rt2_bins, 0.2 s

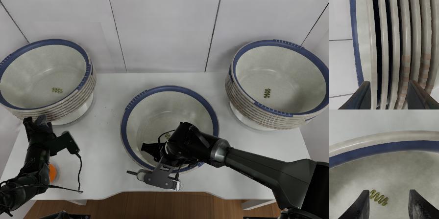R 204 7 151, 15 15 -98, 19 97 18, 30. L 300 401 206, 90 32 -28, -26 -9 -96, 32. Camera -5 -2 804, 51 2 -86, 2 -100 -1

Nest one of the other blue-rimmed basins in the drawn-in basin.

0 129 123 149 134 124 124 178 134 130 128 128 127 128 177
